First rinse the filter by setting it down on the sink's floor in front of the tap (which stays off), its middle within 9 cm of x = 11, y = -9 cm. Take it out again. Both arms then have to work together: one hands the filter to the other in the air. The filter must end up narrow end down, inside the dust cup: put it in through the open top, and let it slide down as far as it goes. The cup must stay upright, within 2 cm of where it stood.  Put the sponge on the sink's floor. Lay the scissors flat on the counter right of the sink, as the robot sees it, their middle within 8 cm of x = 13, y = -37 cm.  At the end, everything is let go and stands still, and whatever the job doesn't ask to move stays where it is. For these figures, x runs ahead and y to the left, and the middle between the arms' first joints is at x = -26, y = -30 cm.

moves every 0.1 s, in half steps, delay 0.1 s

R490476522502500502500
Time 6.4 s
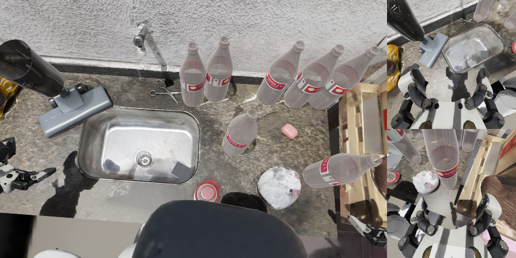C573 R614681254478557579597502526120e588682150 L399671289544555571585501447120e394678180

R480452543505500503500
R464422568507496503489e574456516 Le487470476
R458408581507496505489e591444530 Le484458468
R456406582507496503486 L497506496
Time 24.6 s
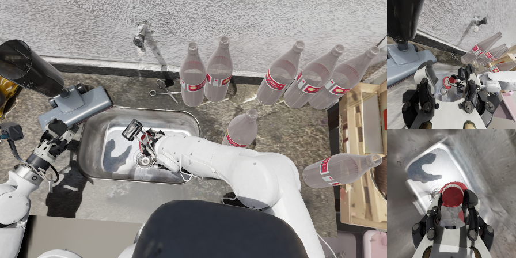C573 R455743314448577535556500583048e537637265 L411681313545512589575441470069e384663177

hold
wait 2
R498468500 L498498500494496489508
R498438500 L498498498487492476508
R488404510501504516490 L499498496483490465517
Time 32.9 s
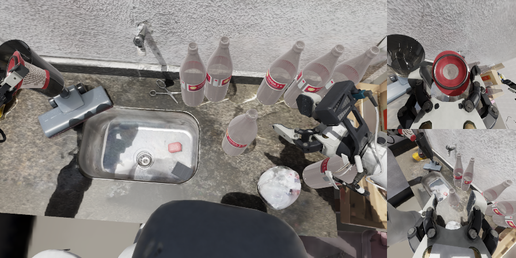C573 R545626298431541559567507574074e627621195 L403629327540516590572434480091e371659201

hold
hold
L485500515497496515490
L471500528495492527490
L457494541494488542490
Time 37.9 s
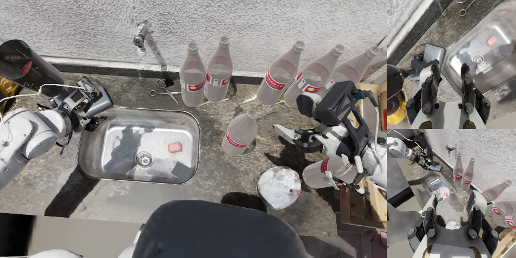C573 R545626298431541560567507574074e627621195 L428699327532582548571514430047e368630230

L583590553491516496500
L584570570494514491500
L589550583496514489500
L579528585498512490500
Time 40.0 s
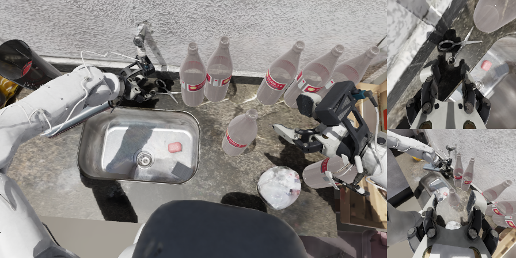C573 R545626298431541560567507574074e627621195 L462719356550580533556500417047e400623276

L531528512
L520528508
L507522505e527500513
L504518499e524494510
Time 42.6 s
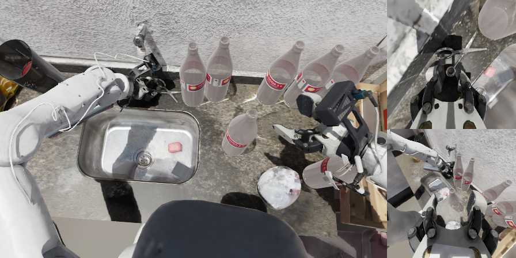C573 R545626298431541560567507574074e627621195 L467725359550580534556500417022e408625280

L498502498498500500489
hold
hold
L492482491
L483464483
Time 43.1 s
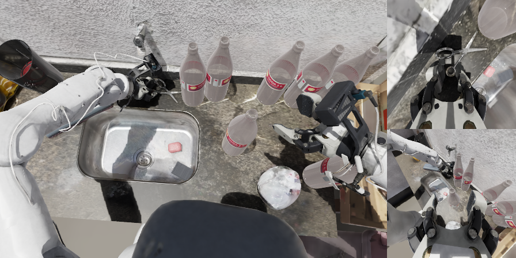C573 R545626298431541560567507574074e627621195 L466725359550580533556499417022e408625280

L483454487e481458483
L489458494e488462488
L494474499502502500492
L498488502
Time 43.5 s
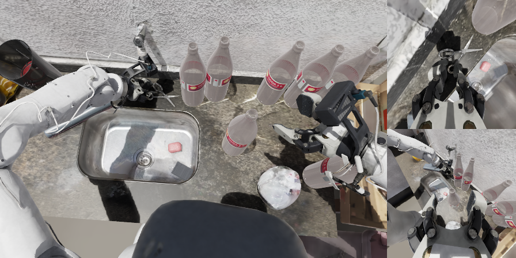C573 R545626298431541560567507574074e627621195 L463719355550580533556499417012e404619277

L500494502
L500500500
hold
hold
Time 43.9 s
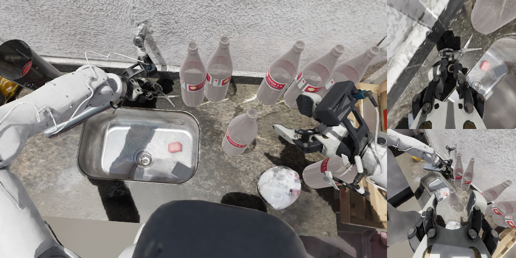C573 R545626298431541560567507574074e627621195 L463719354550580532556499417011e404618277

hold
hold
L502506502498500502535
L505514503497502507535
L506520501497502505523
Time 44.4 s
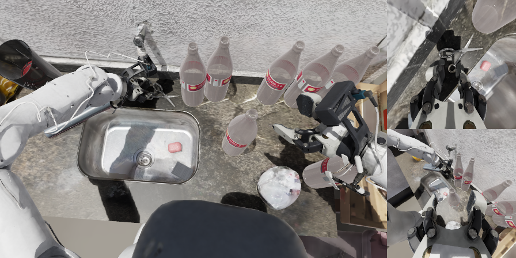C573 R545626298431541560567507574074e627621195 L463719355549581533556499417023e404618277

L504522499498500500505
L502518500
L502514500
L504510501
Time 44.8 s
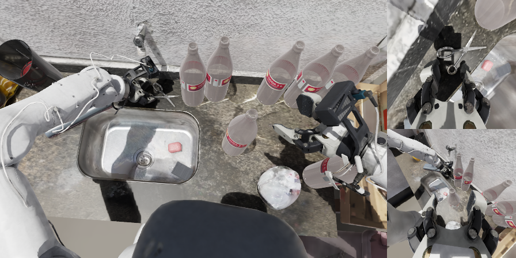C573 R545626298431541560567507574074e627621195 L463724355548582531556499417046e406621279

L504508501e515496505
L502504502e515492505
L500502502
hold
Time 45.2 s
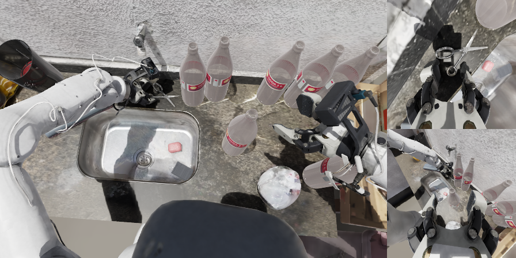C573 R545626298431541560567507574074e627621195 L463725355548582531555499417046e408621279

hold
hold
hold
L502498500500500500485
L500496500500500500485
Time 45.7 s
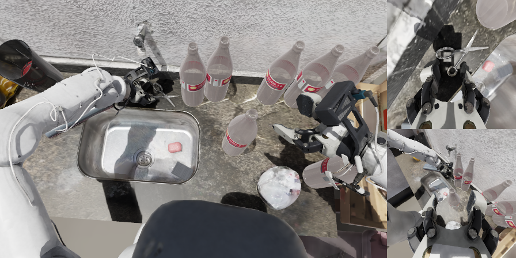C573 R545626298431541560567507574074e627621195 L463725355548582531555499417043e409621280

L500498498500500500470
L500498500500500500477
L498498500500500500487
L498498500500500500488
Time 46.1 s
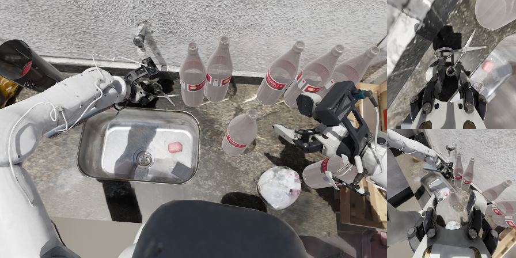C573 R545626298431541560567507574074e627621195 L464725355548582531555499417023e408620280

L498498500500500500488
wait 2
L497482496
L496462491
L497460493502500500494
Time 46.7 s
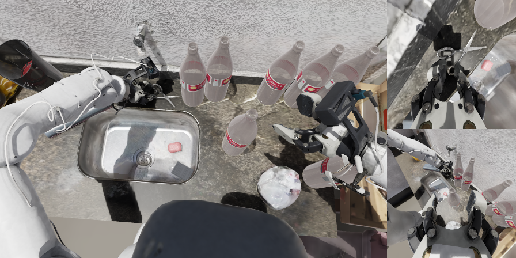C573 R545626298431541560567507574074e627621195 L463723354548582531555499417013e407619279

L499466494
L499482496
L500500500
L500500500
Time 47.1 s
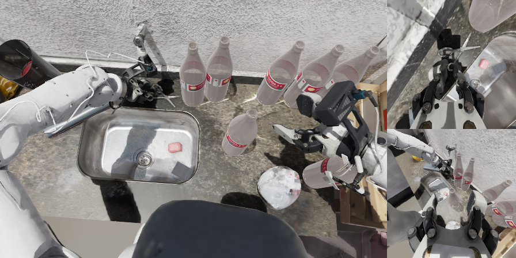C573 R545626298431541560567507574074e627621195 L463718353548582531555499417010e405615277

hold
hold
hold
hold
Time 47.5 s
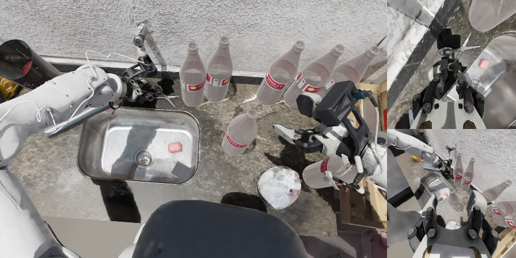C573 R545626298431541560567507574074e627621195 L463718353548582531555499417010e405615277

L500508500492498512522
L500518498484494523522
L506514501486496523528
L506512501489498518517
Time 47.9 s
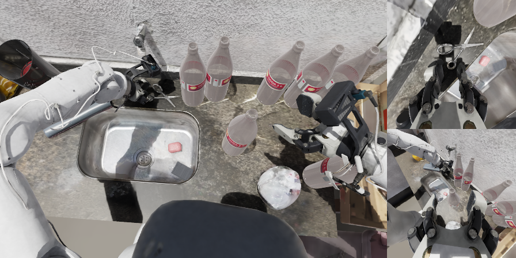C573 R545626298431541560567507574074e627621195 L462720352538589526558499418033e410615279

L504518501494500509509
L504524501
L502524498
L502520498
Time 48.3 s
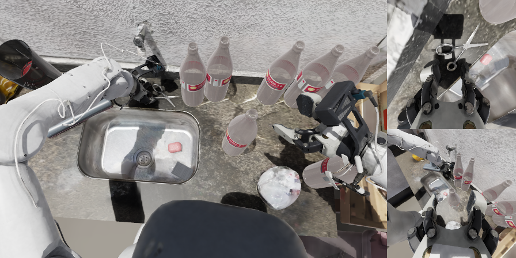C573 R545626298431541560567507574074e627621195 L462723352533592523558499419046e414616281

L502516500
L502512500
L502510500
L502508500
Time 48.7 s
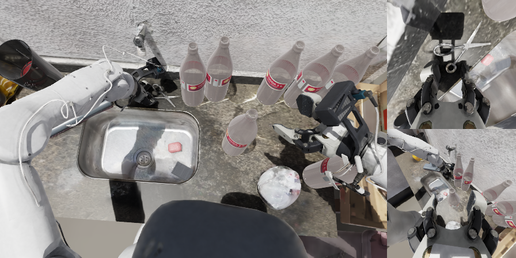C573 R545626298431541560567507574074e627621195 L462726352533592522558499419046e415617281

L502506500
L502504500
hold
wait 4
L500500500500500500485
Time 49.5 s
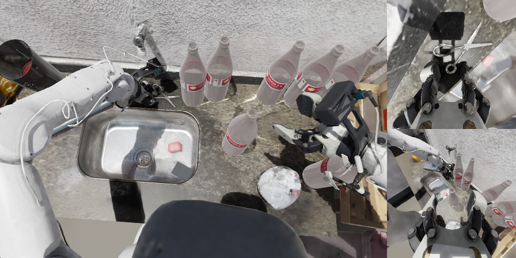C573 R545626298431541560567507574074e627621195 L462727352533592523558499419046e415618282

L500500500500500500485
L502500498500500500470
L502500498500500500478
L502500498500500500487
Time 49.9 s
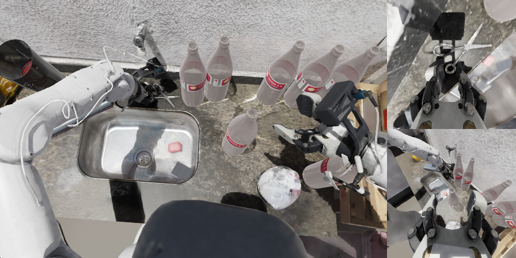C573 R545626298431541560567507574074e627621195 L462727353533592523558500419024e415618282

L500500498500500500487
L500500498500500500487
hold
hold
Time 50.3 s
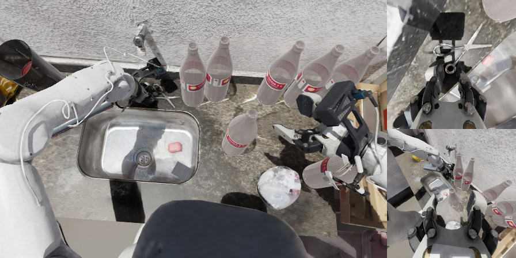C573 R545626298431541560567507574074e627621195 L463727352533592523558499419024e415617281

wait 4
L500480498
L499460496
L501452504
L501458506
L502478502
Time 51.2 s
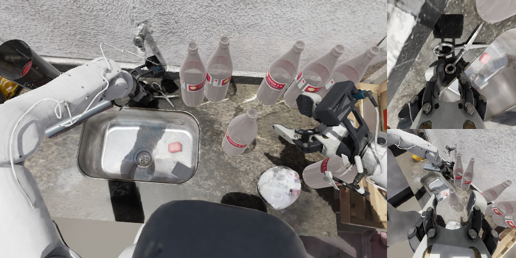C573 R545626298431541560567507574074e627621195 L462721351532592523558499419024e413614280

L505490503
L502496502
L503496504
L503496504
L501494504
L501496504
L501496504
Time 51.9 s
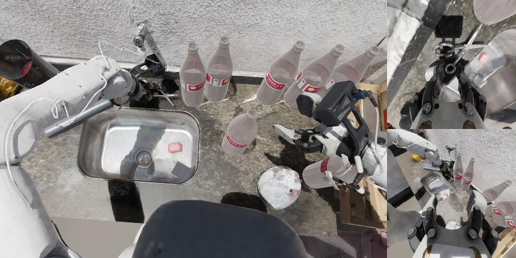C573 R545626298431541560567507574074e627621195 L462719351533592523558500419024e413613279

L502498502
hold
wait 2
L502498467506500491490
L504494434513500481490
